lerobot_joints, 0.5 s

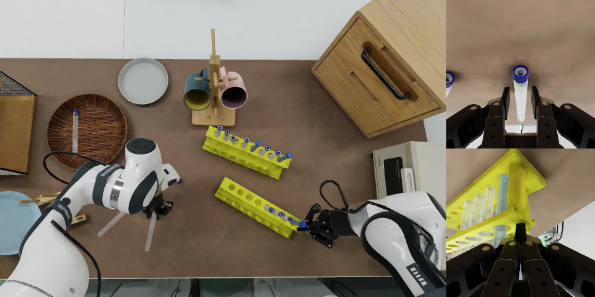R joints 1 -16 0 -150 42 111 50, 342 -224 104, -22 62 -75, -94 -33 1, 0. L joints -3 16 -17 -123 -1 103 -7, 378 252 17, -56 10 -82, -19 -98 1, 31. Camera 464 36 897, 16 -3 -99, -1 -100 2
{"right_j1.pos": 1.0, "right_j2.pos": -16.1, "right_j3.pos": 0.1, "right_j4.pos": -149.7, "right_j5.pos": 41.8, "right_j6.pos": 111.2, "right_j7.pos": 50.3, "right_grip.pos": 0, "left_j1.pos": -3.5, "left_j2.pos": 16.0, "left_j3.pos": -17.1, "left_j4.pos": -122.6, "left_j5.pos": -1.4, "left_j6.pos": 103.3, "left_j7.pos": -7.1, "left_grip.pos": 35}

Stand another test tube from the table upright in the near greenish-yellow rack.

{"right_j1.pos": 1.1, "right_j2.pos": -15.8, "right_j3.pos": 0.3, "right_j4.pos": -151.1, "right_j5.pos": 41.8, "right_j6.pos": 112.7, "right_j7.pos": 49.1, "right_grip.pos": 0, "left_j1.pos": -3.4, "left_j2.pos": 15.5, "left_j3.pos": -17.2, "left_j4.pos": -124.2, "left_j5.pos": -1.4, "left_j6.pos": 106.0, "left_j7.pos": -7.4, "left_grip.pos": 0}
